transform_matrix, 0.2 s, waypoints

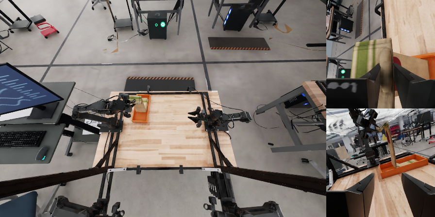R 26 -214 208, 18 98 0, 95 -18 -27, 35. L 99 226 297, 58 -59 -56, -66 6 -75, 14. Camera -288 -9 1029, 42 1 -91, -1 -100 -2
right matrix: 0.266 0.947 0.181 0.026 -0.044 -0.176 0.983 -0.214 0.963 -0.270 -0.005 0.208; gripper: 0.035
left matrix: -0.476 -0.663 0.578 0.099 -0.803 0.058 -0.594 0.226 0.360 -0.747 -0.559 0.297; gripper: 0.014

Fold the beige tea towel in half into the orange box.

right matrix: 0.270 0.945 0.182 0.026 -0.043 -0.177 0.983 -0.214 0.962 -0.273 -0.007 0.208; gripper: 0.036
left matrix: -0.452 -0.706 0.546 0.060 -0.803 0.056 -0.593 0.229 0.388 -0.706 -0.592 0.258; gripper: 0.000
